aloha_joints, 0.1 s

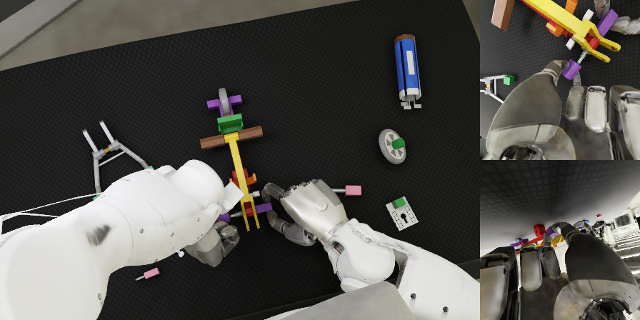R joints 10 -41 40 110 -139 -9 -27, 365 -25 45, 31 50 -81, -95 8 -31, 12, tips -39 -87 192, -38 -107 194, -20 -77 100, 0 -78 94, 18 -84 82. L joints 116 -9 -63 95 124 -46 -15, 369 69 45, 32 -52 -79, -86 18 -47, 20, tips -42 83 192, -42 113 194, -22 77 101, -3 78 96, 16 84 85. Camera 239 62 940, 25 -6 -97, -24 -97 0
[2.021, -0.159, -1.104, 1.664, 2.173, -0.810, -0.261, 0.21, -0.042, 0.083, 0.192, -0.042, 0.113, 0.194, -0.022, 0.077, 0.101, -0.003, 0.078, 0.096, 0.016, 0.084, 0.085, 0.166, -0.707, 0.693, 1.927, -2.428, -0.151, -0.464, 0.12, -0.039, -0.087, 0.192, -0.038, -0.107, 0.194, -0.020, -0.077, 0.100, 0.000, -0.078, 0.094, 0.018, -0.084, 0.082]

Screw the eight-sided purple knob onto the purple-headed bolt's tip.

[2.026, -0.132, -1.113, 1.663, 2.196, -0.798, -0.259, 0.00, -0.042, 0.082, 0.192, -0.042, 0.113, 0.194, -0.022, 0.077, 0.101, -0.003, 0.078, 0.096, 0.016, 0.084, 0.085, 0.166, -0.707, 0.693, 1.928, -2.430, -0.147, -0.470, 0.00, -0.039, -0.086, 0.193, -0.038, -0.106, 0.193, -0.020, -0.077, 0.100, 0.000, -0.078, 0.094, 0.018, -0.084, 0.082]
